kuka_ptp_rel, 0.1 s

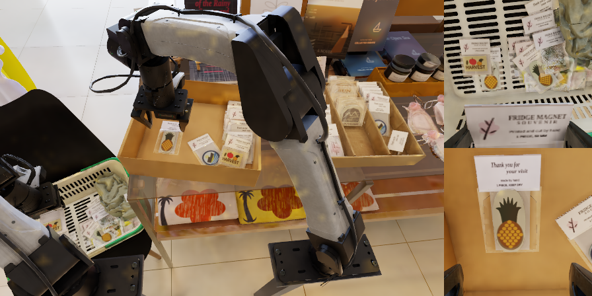R joints 45 128 111 -73 1 57, 312 77 83, 2 0 -100, -20 -98 0, 76. L joints 44 130 46 -1 6 24, 221 422 -147, 12 -2 -99, 33 -94 6, 61. Camera -94 8 572, 56 -9 -82, -10 -99 4

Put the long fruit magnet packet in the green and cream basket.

R: PTP_REL {A1 0.03, A2 -0.02, A3 -0.04, A4 0.06, A5 -0.01, A6 0.00}
R: GRIP(77.0)
L: PTP_REL {A1 1.05, A2 3.19, A3 2.06, A4 1.07, A5 -0.13, A6 0.54}
L: GRIP(56.5)
